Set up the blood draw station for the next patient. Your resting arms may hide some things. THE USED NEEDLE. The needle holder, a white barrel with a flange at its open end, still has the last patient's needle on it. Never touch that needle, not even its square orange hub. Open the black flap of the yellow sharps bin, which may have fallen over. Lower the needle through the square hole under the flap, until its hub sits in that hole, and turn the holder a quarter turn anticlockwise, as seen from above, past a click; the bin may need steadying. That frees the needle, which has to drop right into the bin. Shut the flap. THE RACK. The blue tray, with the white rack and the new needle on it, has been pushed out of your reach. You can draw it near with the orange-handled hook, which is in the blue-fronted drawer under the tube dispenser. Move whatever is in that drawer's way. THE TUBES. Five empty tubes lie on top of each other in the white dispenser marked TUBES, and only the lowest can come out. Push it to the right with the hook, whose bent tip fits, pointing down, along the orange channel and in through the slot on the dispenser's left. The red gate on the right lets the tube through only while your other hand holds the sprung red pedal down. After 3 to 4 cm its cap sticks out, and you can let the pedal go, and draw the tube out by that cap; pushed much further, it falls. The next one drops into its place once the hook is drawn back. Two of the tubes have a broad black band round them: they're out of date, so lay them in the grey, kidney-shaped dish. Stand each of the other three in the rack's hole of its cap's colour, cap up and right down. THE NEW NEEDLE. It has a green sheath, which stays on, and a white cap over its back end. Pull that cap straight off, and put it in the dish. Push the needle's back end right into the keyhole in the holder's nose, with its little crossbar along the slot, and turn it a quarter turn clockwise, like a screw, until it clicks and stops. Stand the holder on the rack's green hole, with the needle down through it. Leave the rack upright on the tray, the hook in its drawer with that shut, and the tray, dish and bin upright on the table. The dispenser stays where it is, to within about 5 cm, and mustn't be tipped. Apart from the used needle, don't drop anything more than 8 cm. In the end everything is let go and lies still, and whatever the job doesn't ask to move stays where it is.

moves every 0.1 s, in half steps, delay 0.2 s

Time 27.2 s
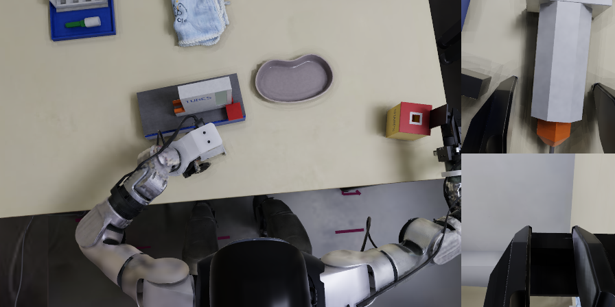C582 R609697301488495599494600504022e586679238 L486729284545587519540499408043e440687241

R502500500500500500517 L500500500500500500473
R502492500 L498500500500500500475
R502490500 L498500500500500500475
R502490500 L498500500500500500475
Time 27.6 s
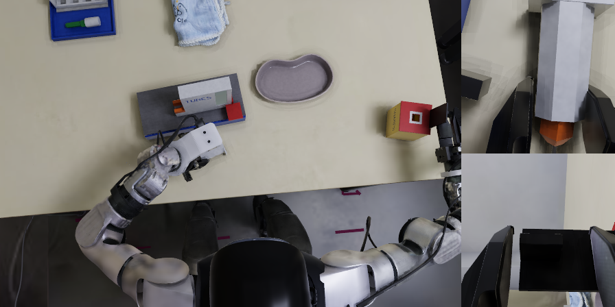C582 R609698301488498599495600501042e586679238 L486729284546587519540499408026e440687241

R502490502
R502490500
R502490500
R505492484
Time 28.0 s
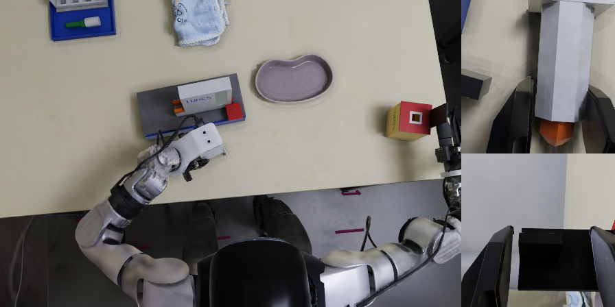C582 R609698301488498599495600501042e586679238 L486729284545587519540499408026e440687241

R506492466
R495488450508498497500
R484478443513498491500e491556389
R462462445521494481500e477562390 L500484500
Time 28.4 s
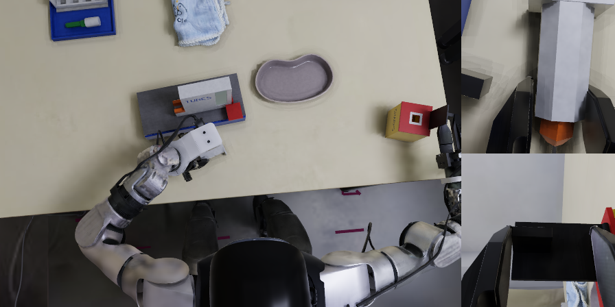C582 R610700295488498599495600501043e585682232 L486729284545587519540499408026e440687241

R453444449528492474500 L500468500
R466434464530492472500 L502466498
R460450461526490474500 L508458499498504496490
R453458455526490474500e467528458 L512450499498506494490
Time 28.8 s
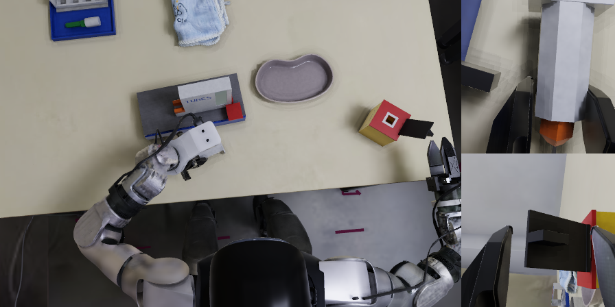C582 R603699286483494598503600506043e582690216 L485726284545587520540500408026e440686242

R453466455524492475500e464530464 L512452501500504494490
R451464453524490472500 L520456501501510488490
R447464448522488469500 L528454504501516482490
R451472451520490473500 L530456506501516480490
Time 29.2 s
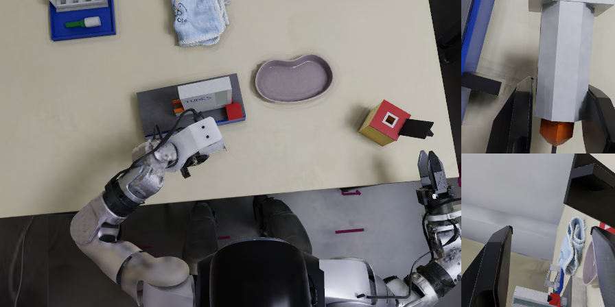C582 R593694278475484595517596521043e576694207 L487717285548586518537499407026e440683244

R444470466522492473500 L536456508502518476490
R433472478522492473500 L542454509504522474490
R439474484518492477500 L539458511504520476490
R438478496515492479500 L538462508504518476490
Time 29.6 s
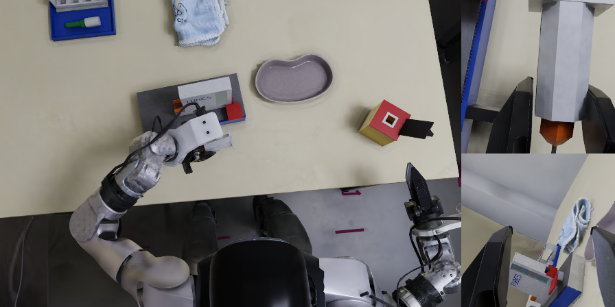C582 R582691272467478592529590532043e570696202 L493710286561578513526496404026e440681246

R431482508513494481500 L538460508504518476490
R421484515513494481500 L540456509504520474490
R447486511509494487500 L528468506503514482490
R447488511509494487500 L526470506503514482490
